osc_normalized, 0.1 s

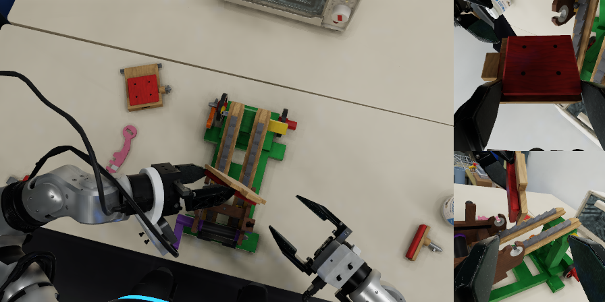R 233 -111 181, 51 86 -5, 84 -48 25, 55. L 253 3 205, 41 -77 -50, 39 64 -66, 66. Camera 143 -40 808, 25 6 -97, 23 -97 0

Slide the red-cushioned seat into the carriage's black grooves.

[0.000, 0.000, 0.000, 0.000, 0.000, 0.000, -0.33, -0.011, -0.003, -0.012, 0.022, -0.028, -0.011, 0.38]
